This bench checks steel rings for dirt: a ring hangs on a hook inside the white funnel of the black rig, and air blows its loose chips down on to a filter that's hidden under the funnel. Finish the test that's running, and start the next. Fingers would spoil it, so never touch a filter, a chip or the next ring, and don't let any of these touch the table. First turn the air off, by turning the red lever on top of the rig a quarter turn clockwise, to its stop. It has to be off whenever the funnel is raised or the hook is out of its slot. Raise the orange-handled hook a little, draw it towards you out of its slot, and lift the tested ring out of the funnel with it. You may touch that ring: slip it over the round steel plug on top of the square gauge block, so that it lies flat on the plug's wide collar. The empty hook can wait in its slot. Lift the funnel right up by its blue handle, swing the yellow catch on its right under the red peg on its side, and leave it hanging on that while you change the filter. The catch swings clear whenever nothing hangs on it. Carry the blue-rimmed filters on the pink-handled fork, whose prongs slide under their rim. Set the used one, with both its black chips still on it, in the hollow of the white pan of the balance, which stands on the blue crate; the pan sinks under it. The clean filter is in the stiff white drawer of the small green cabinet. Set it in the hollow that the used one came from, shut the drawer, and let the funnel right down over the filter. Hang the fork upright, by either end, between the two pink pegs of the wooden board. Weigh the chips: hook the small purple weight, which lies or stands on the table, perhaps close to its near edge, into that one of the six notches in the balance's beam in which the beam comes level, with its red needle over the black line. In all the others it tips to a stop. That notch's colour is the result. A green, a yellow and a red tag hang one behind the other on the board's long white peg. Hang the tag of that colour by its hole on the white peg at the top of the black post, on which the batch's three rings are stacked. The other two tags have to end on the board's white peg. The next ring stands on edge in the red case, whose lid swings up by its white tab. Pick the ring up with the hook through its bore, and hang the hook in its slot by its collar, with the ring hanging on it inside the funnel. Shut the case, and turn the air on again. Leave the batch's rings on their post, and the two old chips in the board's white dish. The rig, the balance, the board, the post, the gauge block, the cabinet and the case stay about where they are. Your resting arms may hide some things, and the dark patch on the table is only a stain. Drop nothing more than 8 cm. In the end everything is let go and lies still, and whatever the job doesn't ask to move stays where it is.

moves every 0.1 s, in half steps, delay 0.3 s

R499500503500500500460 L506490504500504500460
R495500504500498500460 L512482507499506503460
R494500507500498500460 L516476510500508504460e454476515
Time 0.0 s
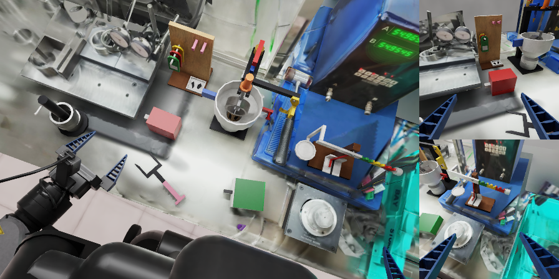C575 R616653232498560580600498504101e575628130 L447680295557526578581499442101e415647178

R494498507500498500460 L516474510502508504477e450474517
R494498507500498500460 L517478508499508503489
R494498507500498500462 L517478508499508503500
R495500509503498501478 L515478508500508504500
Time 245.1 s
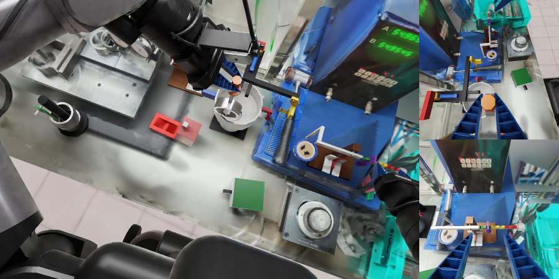C575 R609648274524571566594499466049e614610169 L524629313569569479465506406018e425585289

L510494502504500498490
L508494503
L507496501
L509496500
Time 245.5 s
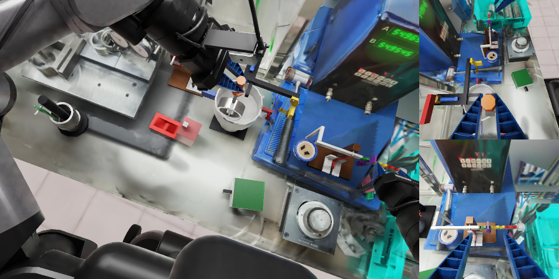C575 R609648274524571566594499466049e614610169 L526629313569569480465507406018e427585290

L510494502
L510494502
L510496502
L510496502
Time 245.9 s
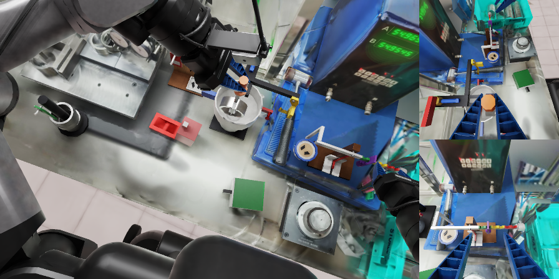C575 R609648274524571566594499466049e614610169 L527629313569569480465507407018e427585290

L510494502
L508494503502502499490
L504494503
L500494500
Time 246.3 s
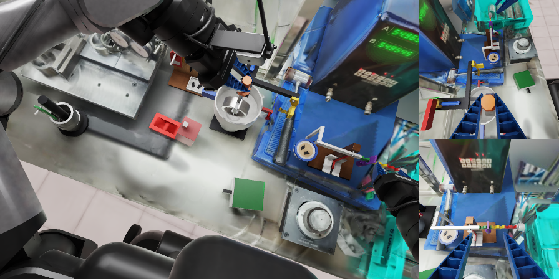C575 R609648274524571566594499466049e614610169 L529629313569569480465507407018e429585290

L502494499
L502494499
L502494499
L502494499
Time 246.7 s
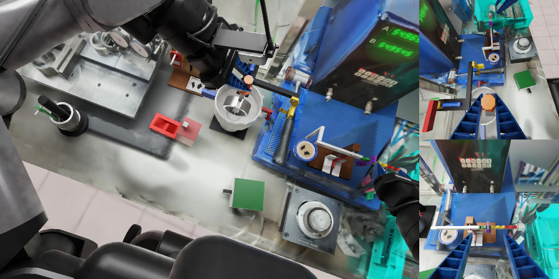C575 R609648274524571566594499466049e614610169 L529629313569569479464508407018e430585291

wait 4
L502508504502498499490
L502516508
L501524511
L501528511503500501490
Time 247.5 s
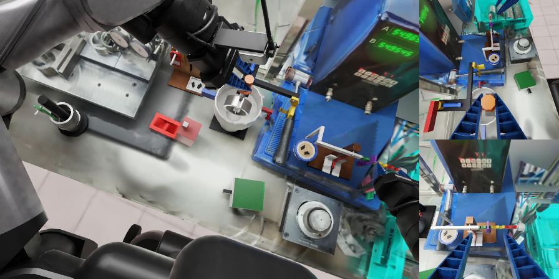C575 R609648274524571566594499466049e614610169 L530628313570569480465509407018e430585291

L502530508
L500532504
L499532503
L501532502
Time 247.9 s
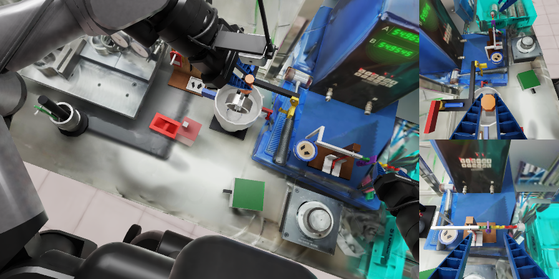C575 R609648274524571566594499466049e614610169 L530631315570569482465511407018e429586291

L501534502
L499534503
L499534503
L501534502
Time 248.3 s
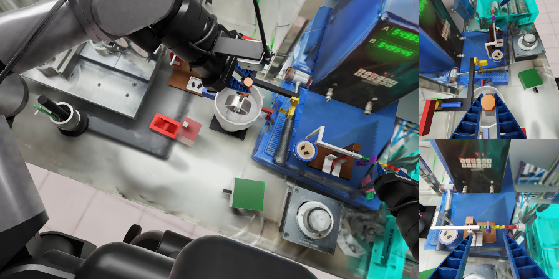C575 R609648274524571566594499466049e614610169 L530637316570569482465511407018e429589292

L501534502
L499532503
L502522508496500502490
L504512514493500503490
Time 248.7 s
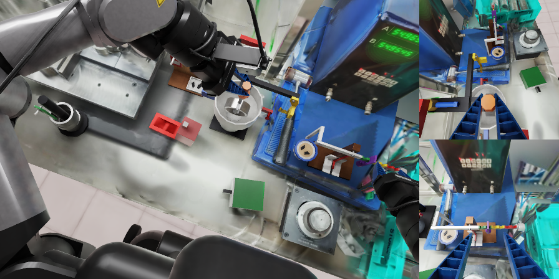C575 R609648274524571566594499466049e614610169 L531642316570569482465511407018e430591293

L506506517493498503490
L507506519495500503490
L506504517495500503490
L508504516493500503490
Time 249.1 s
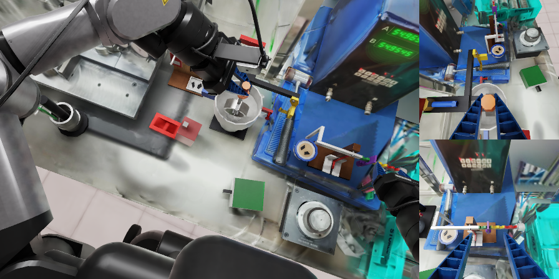C575 R609648274524571566594499466049e614610169 L531645318569569480465508407018e432593294

L508502516493500503490
L508502516494500501490
L508504512
L505510506496500502490
